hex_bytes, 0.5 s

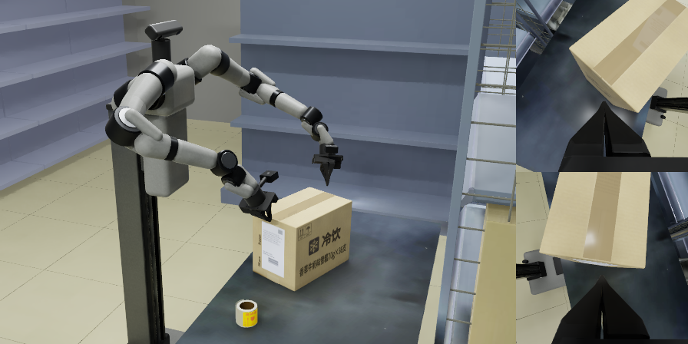R 34 733 1604, 42 83 38, 80 -14 -58, 0. L 239 730 1894, -4 78 -62, -100 -5 0, 0. Camera 967, 0 34 94, 100 0 0

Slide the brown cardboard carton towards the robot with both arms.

78A7AAA4879E9778B8FFF70F8E3A427EE9C16EEFFF
